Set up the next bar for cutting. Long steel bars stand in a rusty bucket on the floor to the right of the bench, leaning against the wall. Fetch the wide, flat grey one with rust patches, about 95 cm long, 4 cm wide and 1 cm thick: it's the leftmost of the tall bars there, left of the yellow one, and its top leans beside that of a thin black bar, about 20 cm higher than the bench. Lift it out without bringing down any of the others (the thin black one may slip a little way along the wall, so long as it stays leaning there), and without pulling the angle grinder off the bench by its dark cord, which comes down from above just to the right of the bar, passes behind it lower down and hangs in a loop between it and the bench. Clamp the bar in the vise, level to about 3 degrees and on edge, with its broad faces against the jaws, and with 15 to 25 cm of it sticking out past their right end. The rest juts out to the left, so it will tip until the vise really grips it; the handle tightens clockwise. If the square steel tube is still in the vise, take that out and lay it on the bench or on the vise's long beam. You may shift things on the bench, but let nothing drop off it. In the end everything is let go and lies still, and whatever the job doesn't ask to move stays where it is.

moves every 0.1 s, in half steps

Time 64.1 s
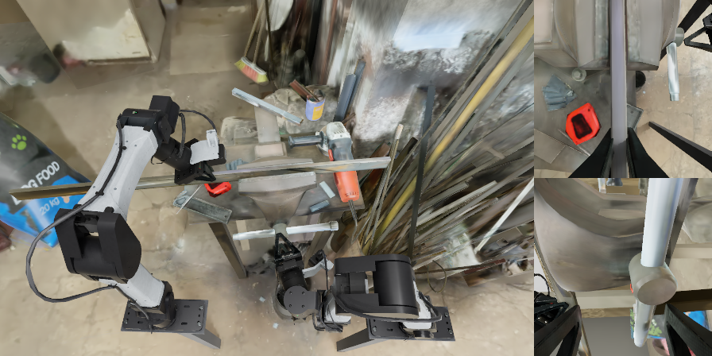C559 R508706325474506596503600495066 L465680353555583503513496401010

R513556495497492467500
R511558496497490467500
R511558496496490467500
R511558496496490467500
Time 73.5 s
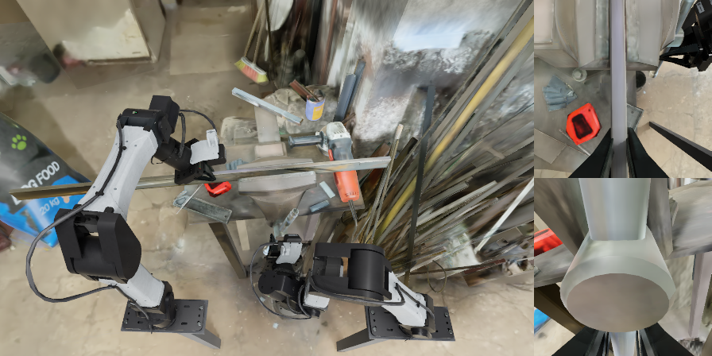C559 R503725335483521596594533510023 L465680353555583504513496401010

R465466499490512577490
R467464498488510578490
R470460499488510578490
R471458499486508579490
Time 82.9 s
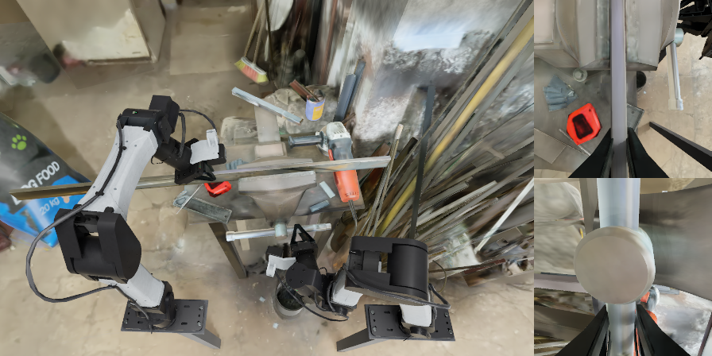C559 R516716335482520596503402521021 L465680354555583504513496401010

R501498502487514581490
R499496503489514569490
R494490502494510554490
R492486501497510546490
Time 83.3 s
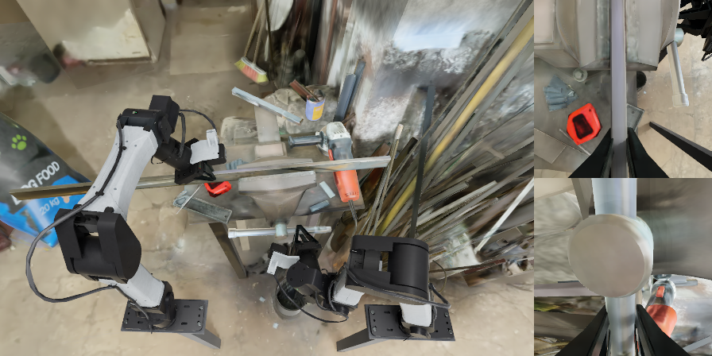C559 R517718335482523596518405526021 L465680354555583504513496401010

R492482501500508543490
R492482501499508541490
R492482501500508539490
R492480501502508536490
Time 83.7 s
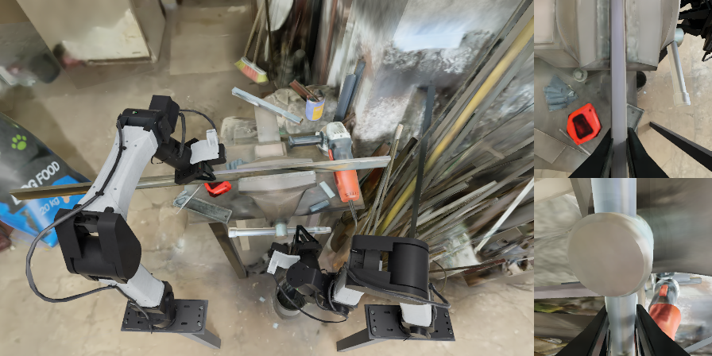C559 R517718335482523596521406527021 L465680354555583504513496401010

R492480501501508534490
R493480503502508532490
R493478505503508529490
R493478505504506526490
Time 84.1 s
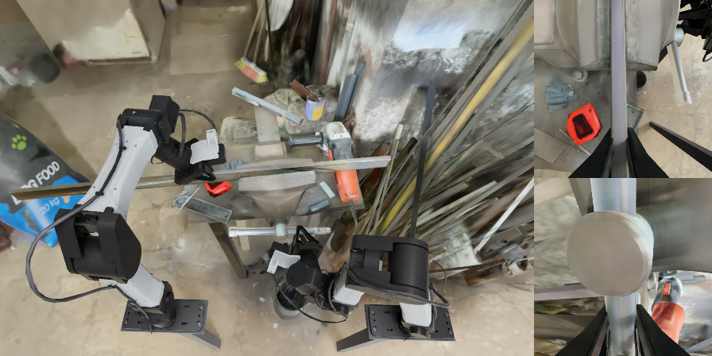C559 R517719335482524595524407528021 L465680354555583504513496401010

R493478503504506526490
R486500503502510542490
R480522504499514556490
R477524503496516566490
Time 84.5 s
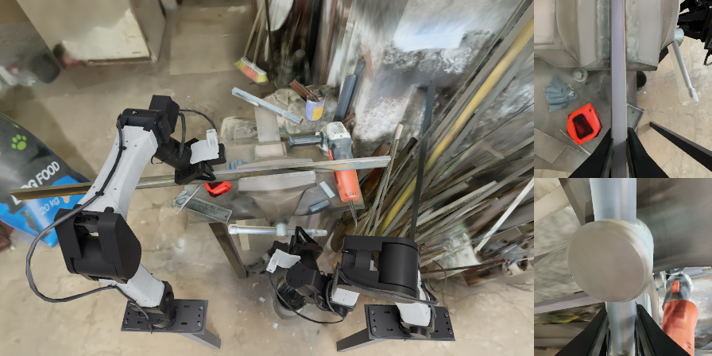C559 R515720335480522596541413528021 L465680354555583504513496401010

R480522504494516561490
R486522503494516554490
R486522503493516552490
R484520504493518552490
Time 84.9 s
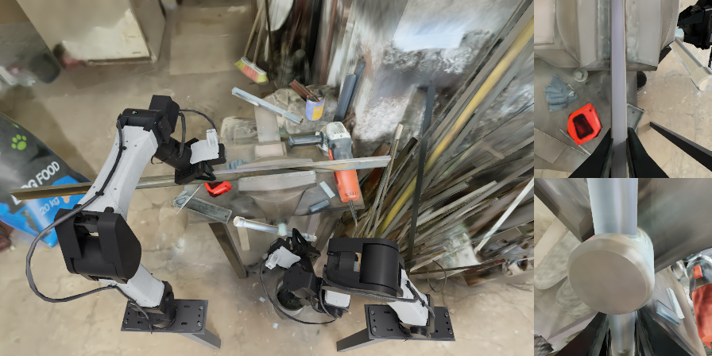C559 R513722335479520596567431528021 L465680354555583504513496401010

R482518503492518551490
R480518504492516551490
R480516504490516551490
R477514503490516551490
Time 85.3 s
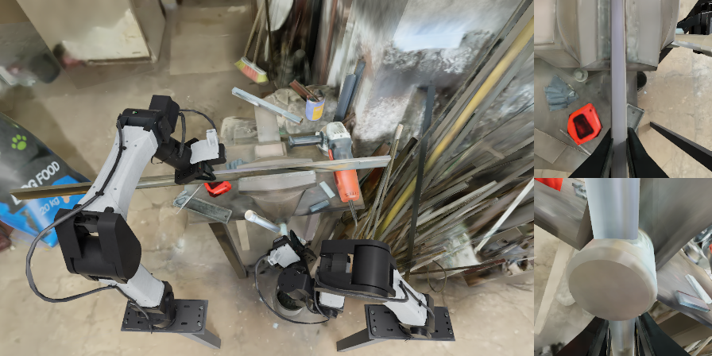C559 R511723335480519596584454527021 L465680354555583504513496401010

R477514503490516551490
R475512503490516551490
R475510502492516551490
R473506502492516551490
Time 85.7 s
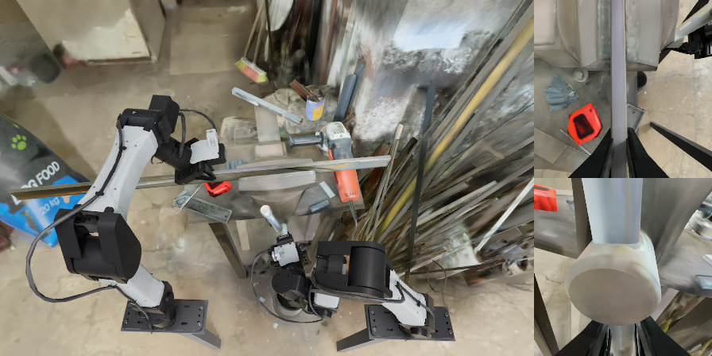C559 R508724335481519596595481523021 L465680354555583504513497401010

R473504502492516551490
R473502502490514551490
R471500503490514551490
R471496503492514551490
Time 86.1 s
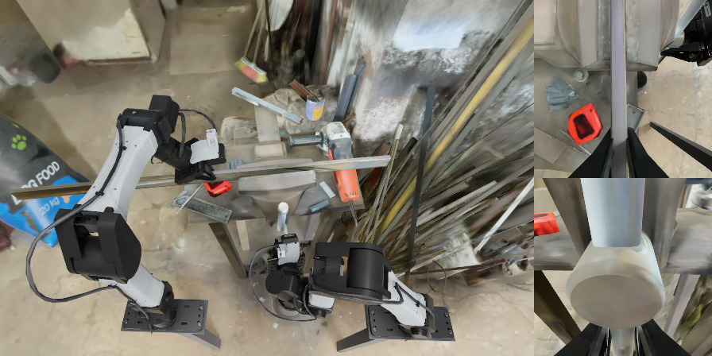C559 R505724335482519596598509517022 L465680354555583504513497401010

R471494503492514551490
R471492503492514551490
R471488503492512551490
R473486502492510551490
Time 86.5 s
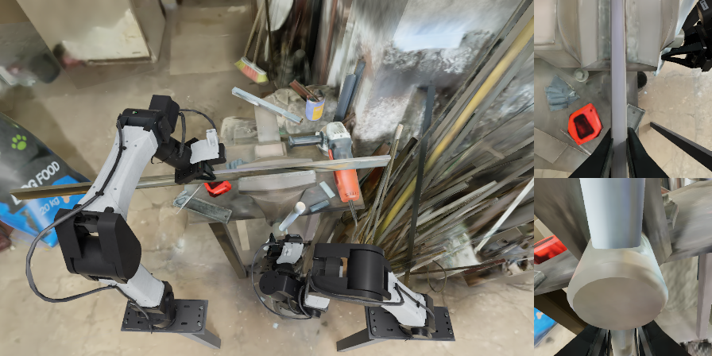C559 R503723335482518597592537510022 L465680354555583504513497401010

R473484502491508549490
R473480502490506549490
R475478502490506549490
R475476502489504548490
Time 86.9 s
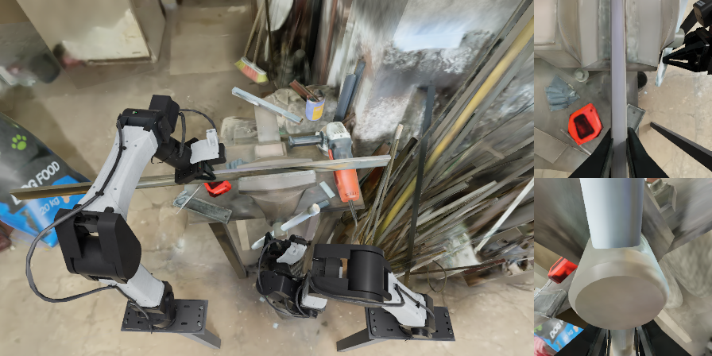C559 R501722335481517597577563504022 L465680354555583504513497401010

R476474499489502548490
R478472500486500546490
R478470500486500546490
R480470499486498546490
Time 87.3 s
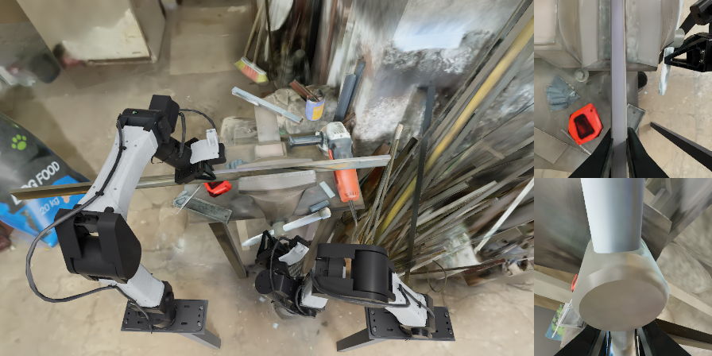C559 R499719335480517596556583497022 L465680354555583505513497401010

R480468499486498545490
R483468500487498544490
R485466500487496544490
R487464501490496545490
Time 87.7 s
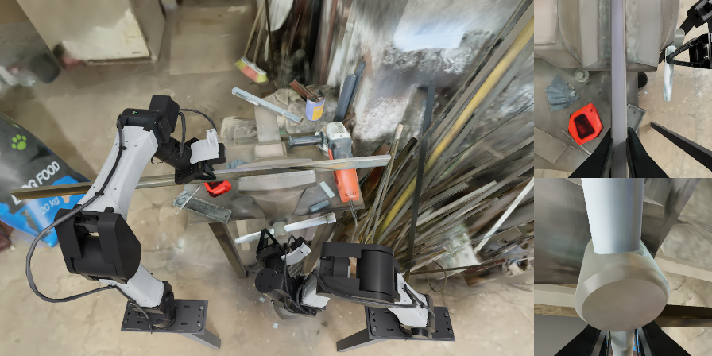C559 R499717335477517596530595490021 L465680354555583505513497401010

R490462502493494546490
R492460501493496548490
R494458500495496547490
R496458501495498547490
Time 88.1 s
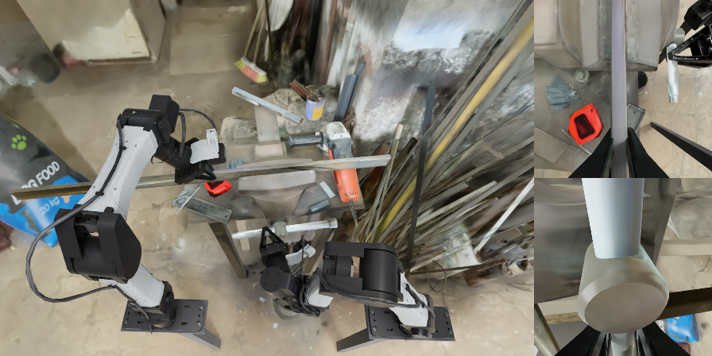C559 R499714335474515595503599485021 L465680354555583505513497401010

R499456503495500547490
R499462503497498531490
R498468501500498517490
R498472501503498503540
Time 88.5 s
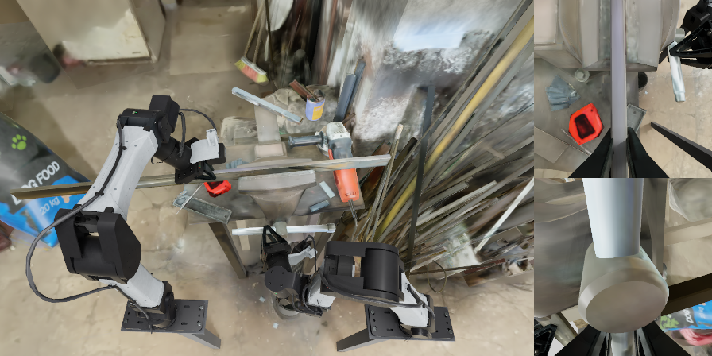C559 R499712335473513595482597482025 L465680354555583505513497401010

R496474501505496496540
R498480501506496487536
R502512499506496465507
R502514499505494464500
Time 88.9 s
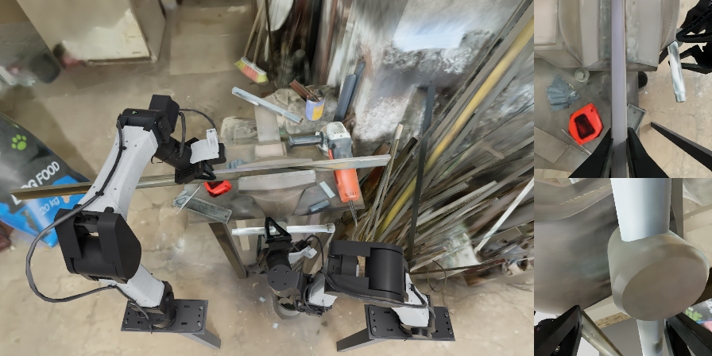C559 R499708335472509596469593482066 L465680354555583505513497401010

R502516499505494464500
R502516499505494464500
R502518499504496466500
R521526483507496458500
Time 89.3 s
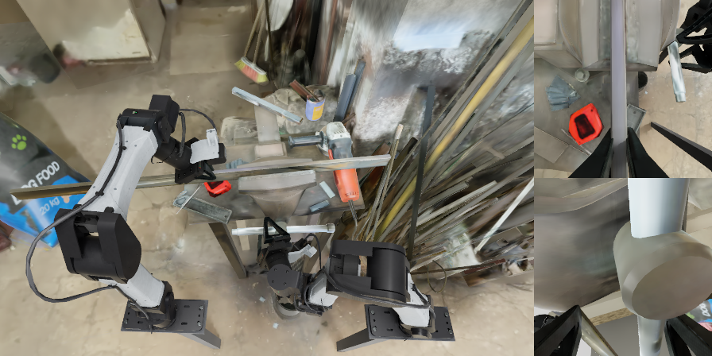C559 R498707335471509595476596483066 L465680354555583505513497401010

R535532469509496453500
R545536461510496451500
R531526470509498464500
R527518476510500470500
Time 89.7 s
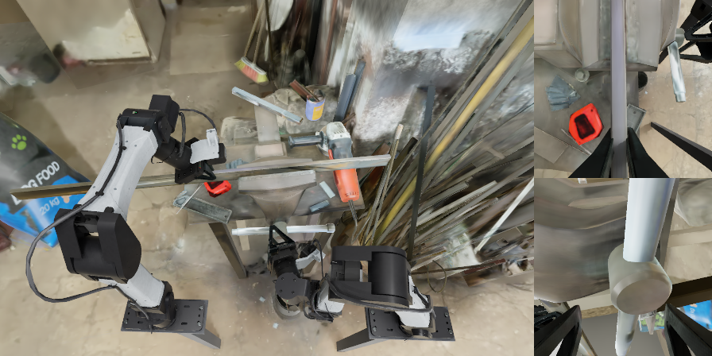C559 R503710331470511595492599486066 L465680354555583505513497401010

R527516481509500473500
R530520477508500471500
R526520479509500473500
R523518482507502475500
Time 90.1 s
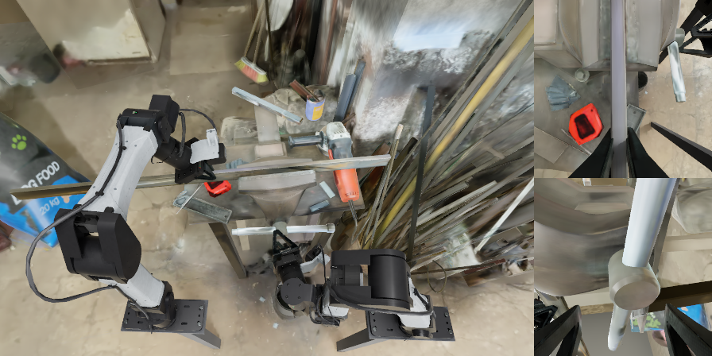C559 R506711328470511595500599489066 L465680354555583505513497401010

R522518485508502477500
R522522485506502476500
R522524485506502476500
R520524486506502476500
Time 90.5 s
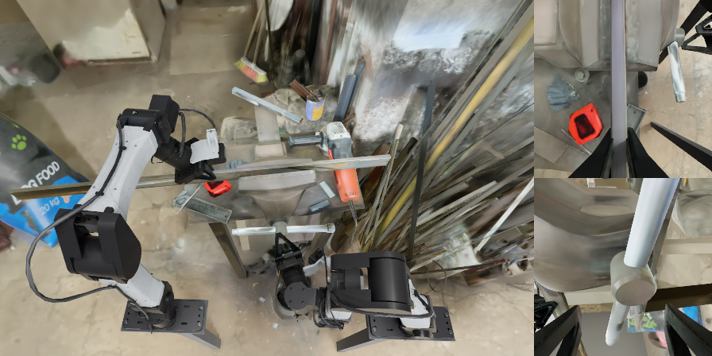C559 R508711326470510595504600491066 L465680354555583505513497401010

R515522490504502479500
R515522494503502481500
R511522496503502481500
R511522496502502484500
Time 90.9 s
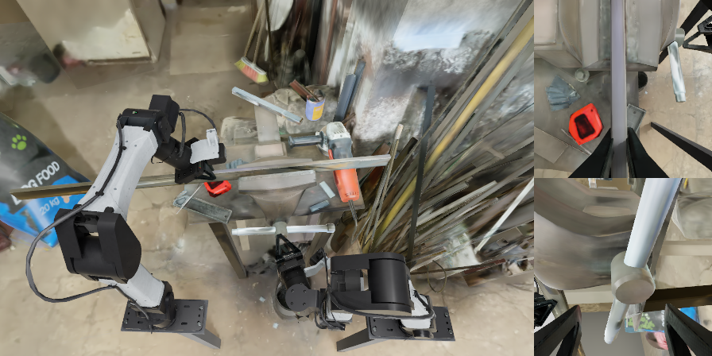C559 R508710326470510595505600492066 L465680354555583505513497401010

R511522496502502484500
R511522496502502484500
R509522496502502484500
R508520499501502487500
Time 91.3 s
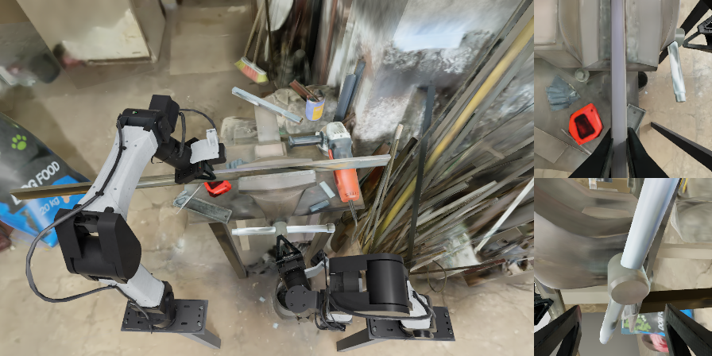C559 R509712325471510595509599493066 L465680354555583505513497401010

R506514500501502491500
R502508499
R502506499
R500504500
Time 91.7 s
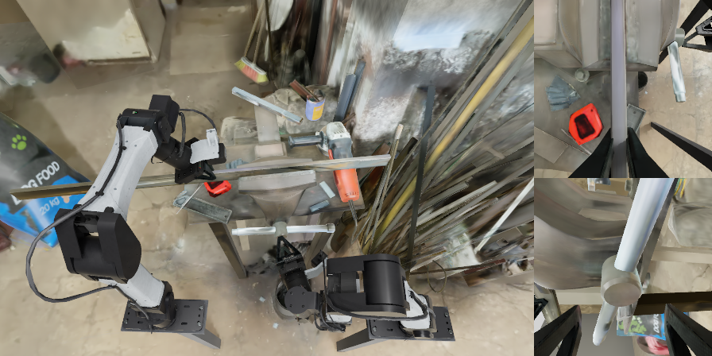C559 R510713325472510595512599493066 L465680354555583505513497401010

hold
hold
hold
hold
R498500501513494458500
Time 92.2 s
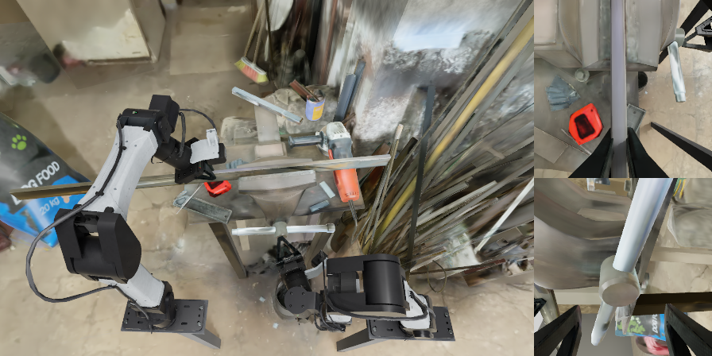C559 R510713325472511595515599493066 L465680354555583505513497401010

R498500501528488413500
R498500501539484377500
R498498501545482359500
R498496501548482351500
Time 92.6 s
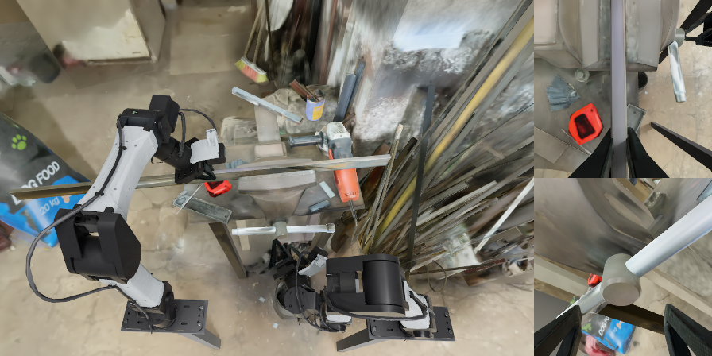C559 R509713325472510595564576511066 L465680354555583505513497401010

R498498501549482347500
R498498501550480344500
R498496501550480344500
R498496501551480342500
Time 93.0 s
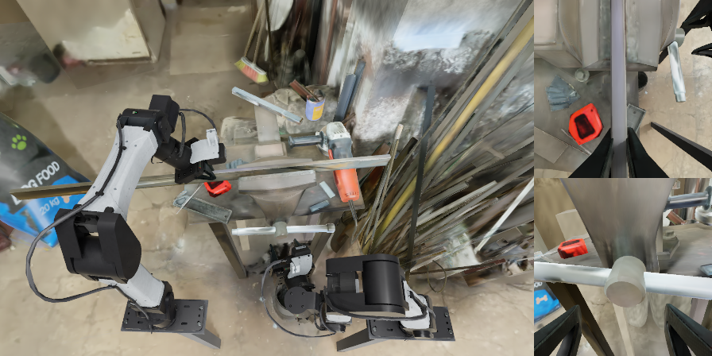C559 R507713324470510595595507529066 L465680354555583505513497401010

R498496501551480342500
R498496501549480343500
R498496501550480344500
R498496501550480344500
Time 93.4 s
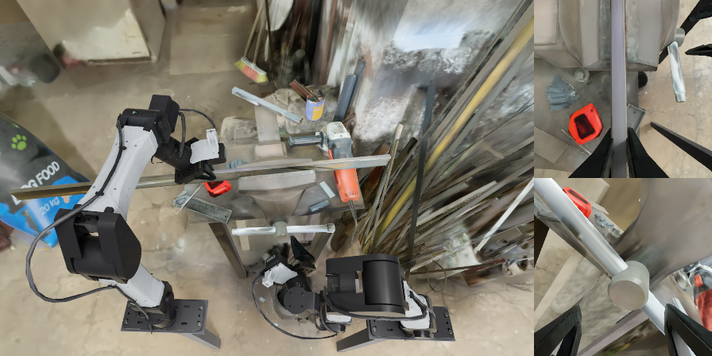C559 R506714324470511595566431529066 L465680354555583505513497401010

R498494501550480346500
R514496520531490389500
R532500543514502432500
R545502559497512467500
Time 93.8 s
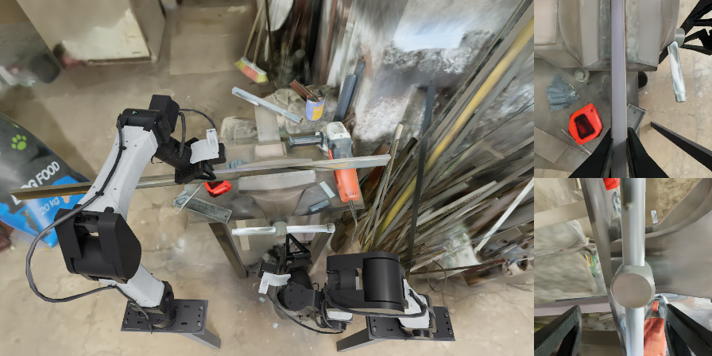C559 R510718327474514595516403519066 L465680354555583505513497401010

R546496568490516487500
R531490550491512499500
R518494534491506506500
R506498515494500507460
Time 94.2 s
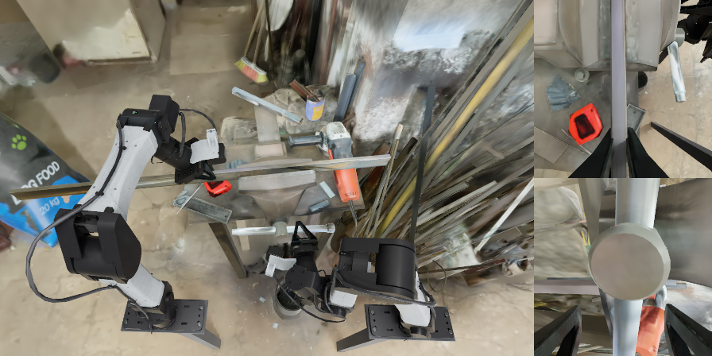C559 R517719335484519597509403521057 L465680354555583505513497401010

R499492509496498510460
R493486505497498514460
R493492503496496512473
R492496501496496510477
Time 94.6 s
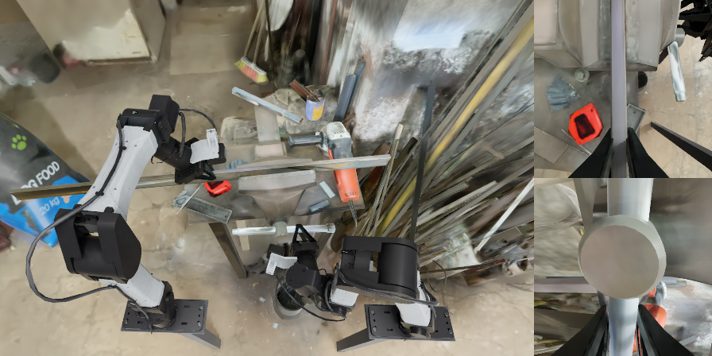C559 R517718336485519597511403520024 L465680354555583505513497401010

R492496501496496510477
R494496502497496508477
R492502501496500521490
R490508502494504535490
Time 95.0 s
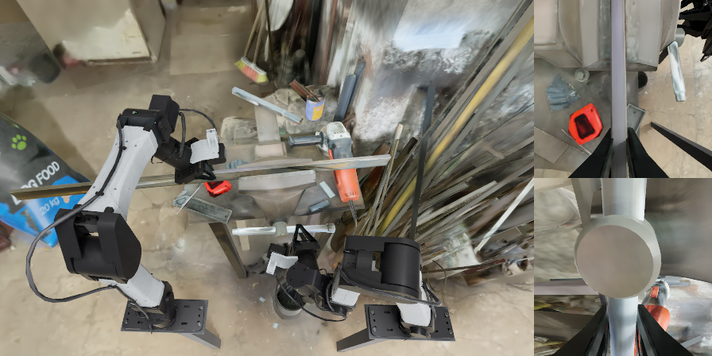C559 R517718336484520597514403522023 L465680354555583505513497401010

R488514503493506548490
R487518501491508559490
R488524503489510569490
R490528502488512572490
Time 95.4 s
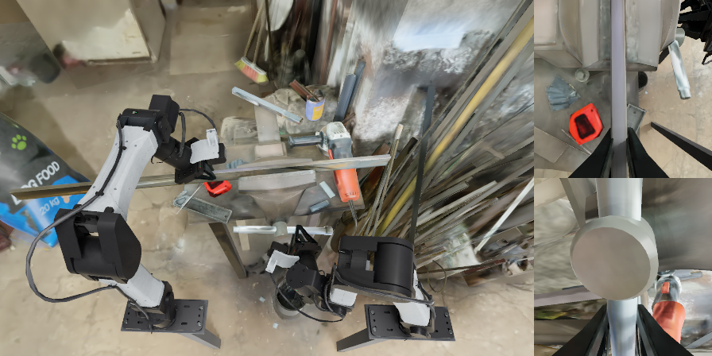C559 R517719336483519597531408524023 L465680354555583505513497401010

R499538503486514572490
R506546504486514572490
R508554503486512572490
R508562503485512571490
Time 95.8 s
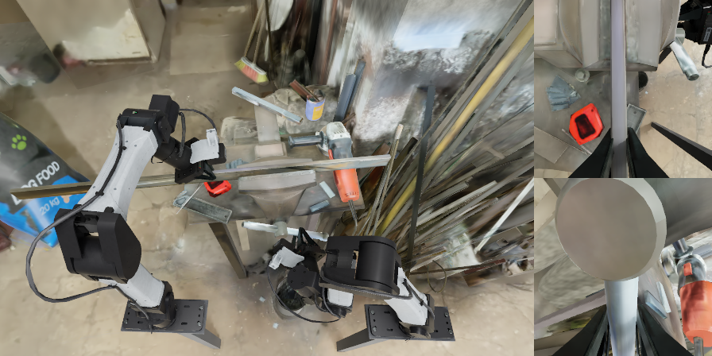C559 R519725337484520597557422525023 L465680354555583505513497401010

R501566502486512568490
R489564500486510568490
R474562500488508572490
R461558499489508574490
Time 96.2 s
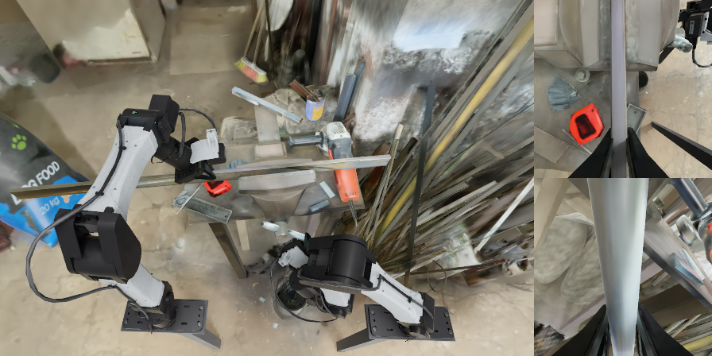C559 R523736337488523596575439524023 L465680354555583505513498401010

R449554497489508575490
R445552496491508575490
R449532497494506561490
R443524497496508560490
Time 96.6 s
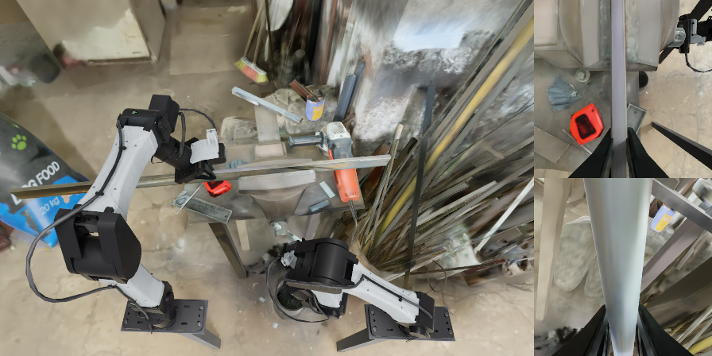C559 R521745337488526596588457523023 L465680354555583505513498401010

R438516495497508562490
R436512496499506561490
R440510496498506559490
R442504495500506558490
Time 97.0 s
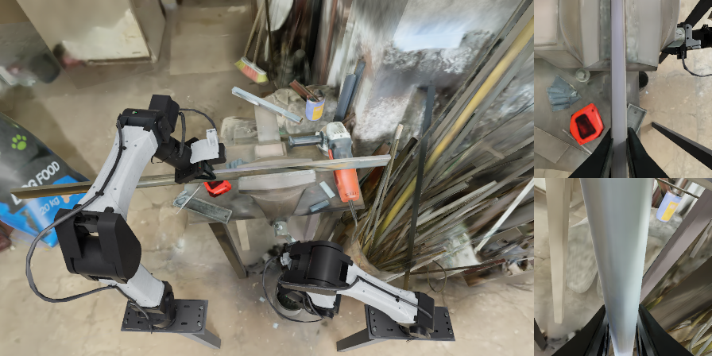C559 R518750337487528595593470521023 L465680354555583505513498401010

R442500495500506560490
R448500495502508558490
R457498496500506549490
R460496497499508552490
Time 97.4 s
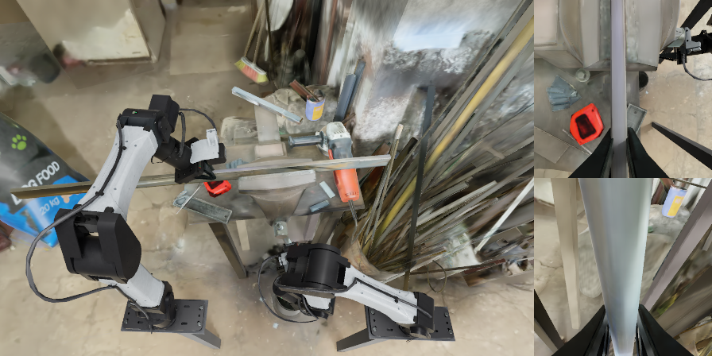C559 R514751337486527595596481520023 L465680354555583505513498401010

R460496497499510556490
R457496496497512564490
R464494497500512558490
R471494499500510554490
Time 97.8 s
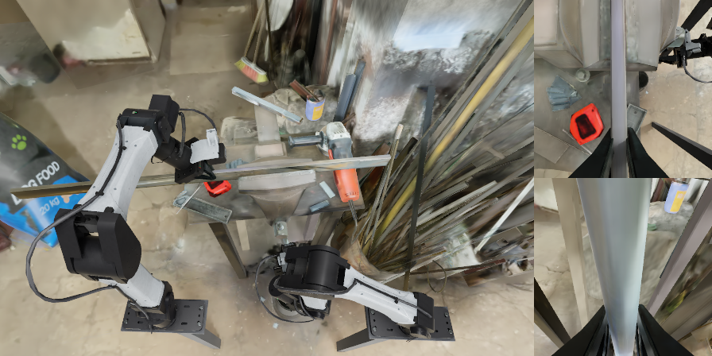C559 R511751337485527595598488518023 L465680354555583505513498401010

R476492499500510549490
R478492498500510548490
R478492498500508548490
R478492498500508548490
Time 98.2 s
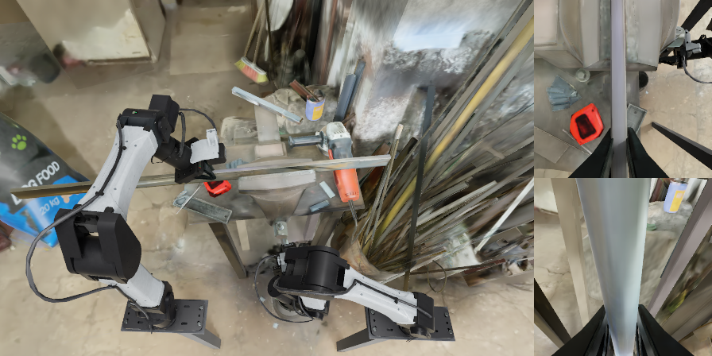C559 R511751337486526595598490517023 L465680354555583505513498401010

R480492499501508545490
R485492500499506541490
R489490500500506537490
R494490500499504535490
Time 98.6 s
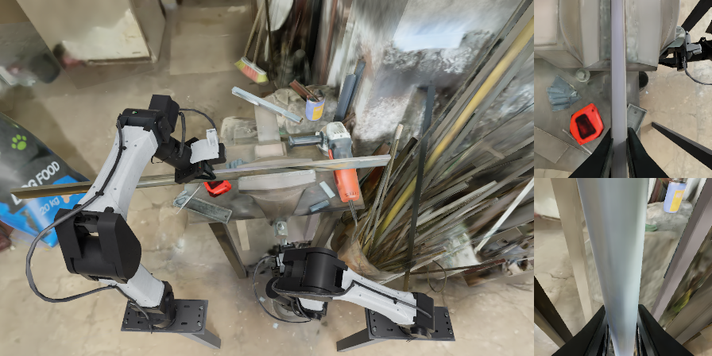C559 R510751336486524596599494516023 L465680354555583505513498401010

R494490500498504533490
R494490500497504531490
R496490500497504529490
R496490500498504527490
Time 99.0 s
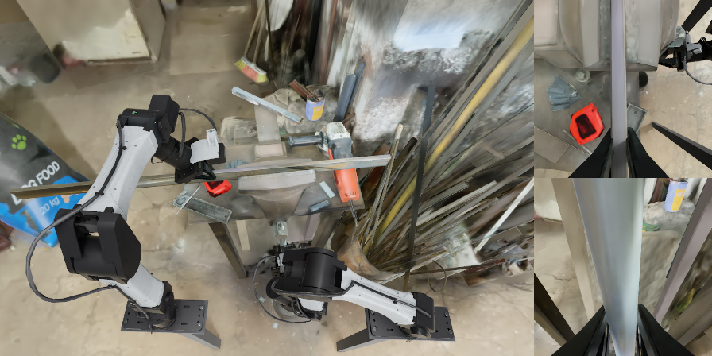C559 R509751336485524596599497516024 L465680354555583505513498401010

R498490501498506527490
R498490501498506527490
R498490501498506527490
R498490501497506525490
R500492500498504522490
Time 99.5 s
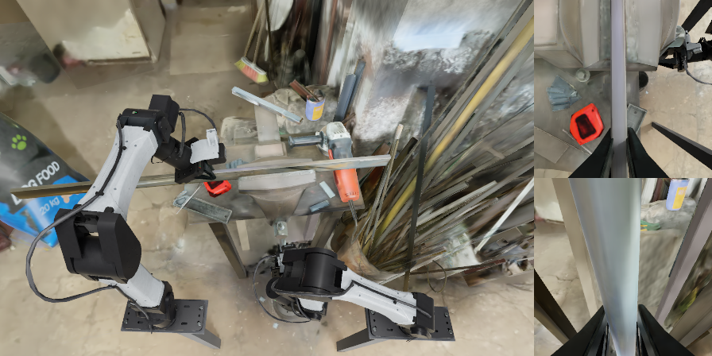C559 R509751336484524596599499516024 L465680354555583505513498401010

R500492500498504522490
R500490500499504520490
R500490500499506520490
R519488503502502506540 L500500496497500499540
R536488505504496490540 L500500496497500499540
R537488496506496478533 L493484503500500496529
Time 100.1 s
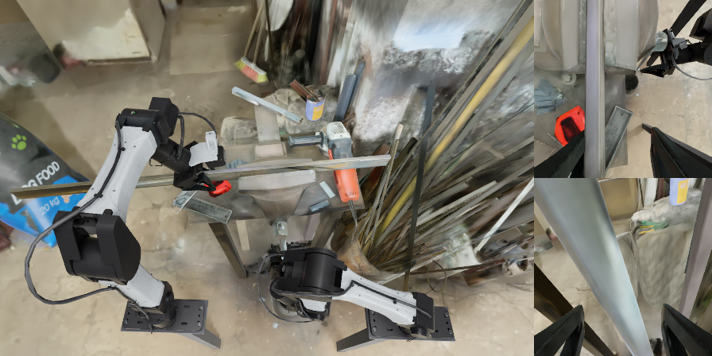C559 R509747336480521596597520516063 L466678350557582499511491401049

R539506484506494450500 L482474531511498496500
R537512468504496440500 L477458529512496491500
R538512455504498434500 L473460528509496490500
R539510452505500431500 L472474533510496492500
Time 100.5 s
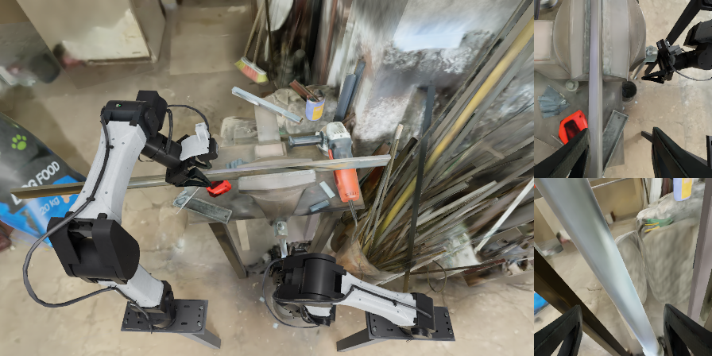C559 R509746331476521595595526519065 L464669348564577500510491401050

R542502464509502432500 L477488539511498496500
R547502477511504431500 L478502543513498499500
R551504482512506428500 L480510547512498502500
R550504484514504428500 L478516548510496504500
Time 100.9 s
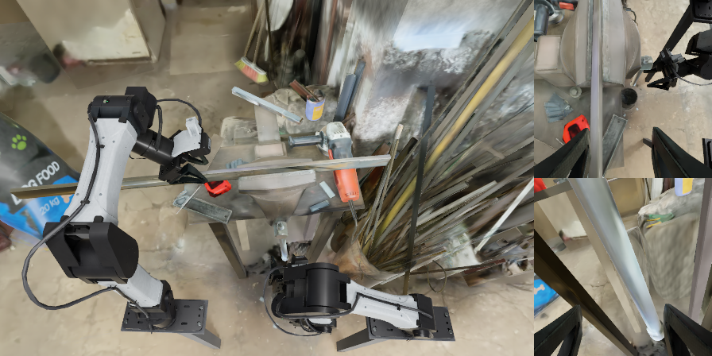C559 R509746325475522594594528518065 L464663347568574501509493401050

R549502487514504428500 L478518548509496505500
R548502490514502428500 L477522544504496505500
R548500490516502427500 L478522541502496506500
R548498490516502427500 L478524537500494506500
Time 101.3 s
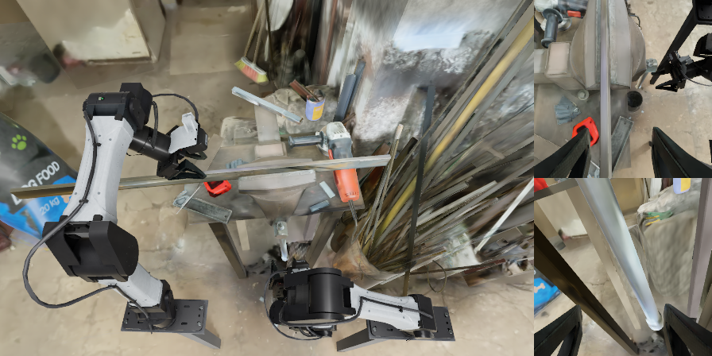C559 R509746322475524594594529517065 L463661349569572504509497400050

R548498496516502427500 L480528532499494507500
R548498502518502426500 L480530530497494508500
R548498507518502426500 L480532530497494508500
R546498507518500426500 L480532530497494508500
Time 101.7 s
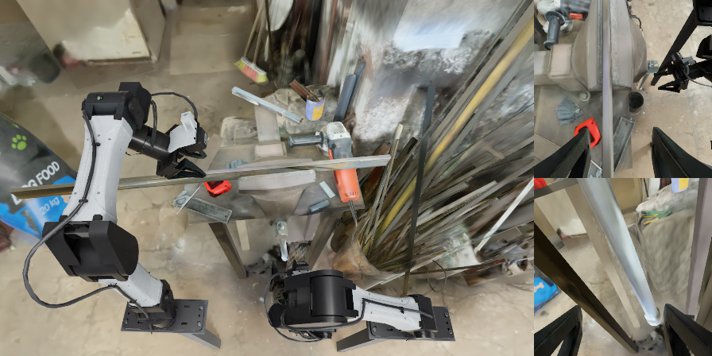C559 R509746321476524594594528516065 L463660350570572504509497400050

R544496508519500428500 L481532527497494508500
R543496506519500428500 L481532527496494510500
R541498505517498429500 L483530526497496510500
R536504505514498432500 L486526523499498509500
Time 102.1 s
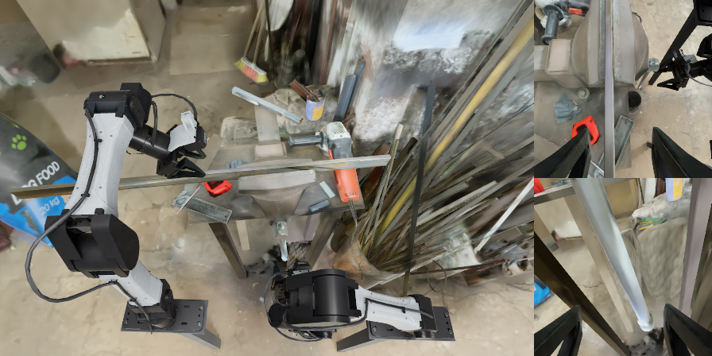C559 R511744322480522595596523515065 L462663351569572502510494401050

R531512503511496437500 L488516518503498507500
R524516501507494443500 L491508514507498506500
R520516501504494451500 L494504513509498505500
R514514499503494460500 L496502512508500503500
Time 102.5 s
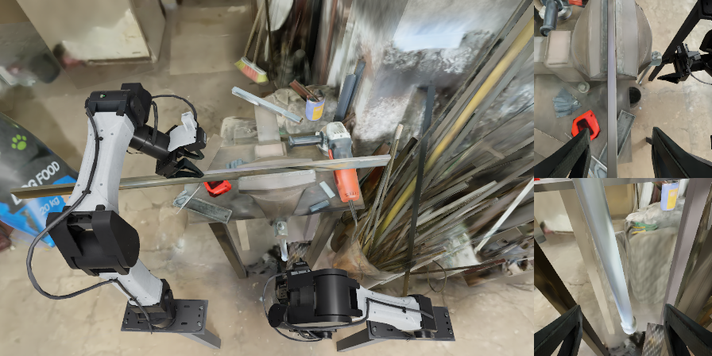C559 R514744322483522596598508515065 L461665352567574503511494401050

R511512500503494469500 L499500509507500501500
R504506500503496480500 L500498506
R502504499501496487500 L501498504
R502504499500498494500
